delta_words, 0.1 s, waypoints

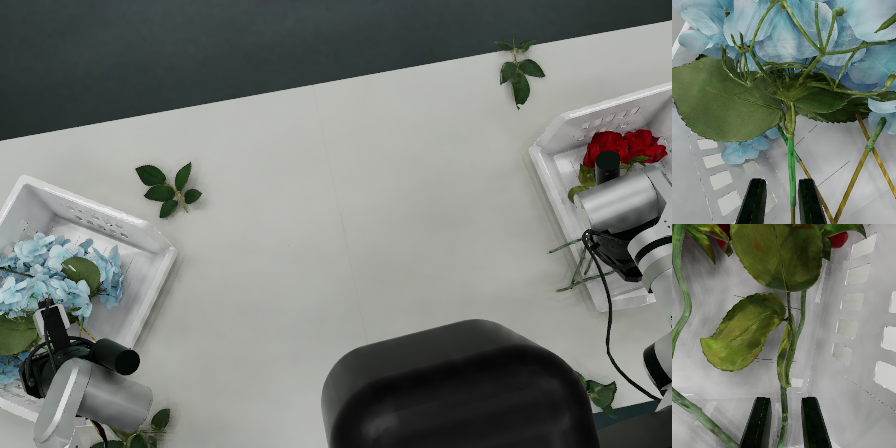R 504 1093 251, 36 92 -19, 45 -34 -82, 19. L -464 1053 76, -62 75 24, 76 50 41, 21. Camera 1158, 0 96 28, 100 0 0

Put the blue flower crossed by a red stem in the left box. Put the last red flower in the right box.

R left 1 away 1 tipaway 0 open 2 L right 1 down 2 near 1 tipaway 0 open 1
